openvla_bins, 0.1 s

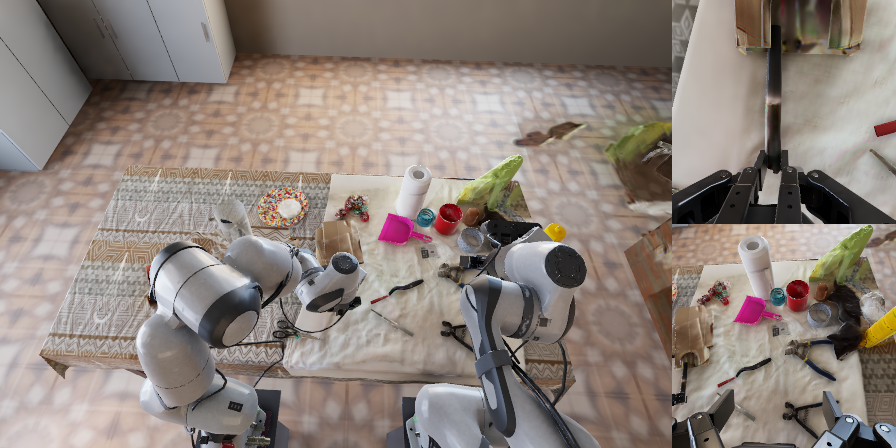R 376 101 944, 1 9 100, 100 7 -2, 88. L 13 294 1238, -2 55 83, 99 -8 8, 18. Camera 1229, 1 -54 -84

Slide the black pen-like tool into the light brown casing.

128 128 128 128 128 128 255 124 120 133 128 128 128 1
